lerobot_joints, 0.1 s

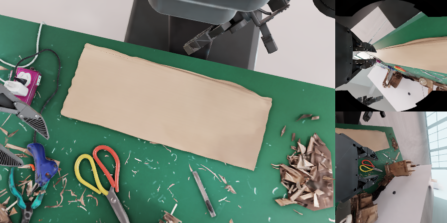R joints -26 -119 48 -138 -74 -1 25, 350 -221 328, 37 69 -62, 88 -47 0, 60. L joints 75 29 -21 -120 87 10 -22, -5 11 80, 60 -69 -42, 55 -3 84, 25. Camera 349 33 983, -19 -4 -98, -23 97 0
{"right_j1.pos": -26.4, "right_j2.pos": -118.7, "right_j3.pos": 48.2, "right_j4.pos": -137.9, "right_j5.pos": -74.3, "right_j6.pos": -1.3, "right_j7.pos": 25.5, "right_grip.pos": 56, "left_j1.pos": 74.6, "left_j2.pos": 28.6, "left_j3.pos": -21.3, "left_j4.pos": -119.7, "left_j5.pos": 87.1, "left_j6.pos": 9.7, "left_j7.pos": -21.7, "left_grip.pos": 23}

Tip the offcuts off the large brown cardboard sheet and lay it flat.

{"done": true}
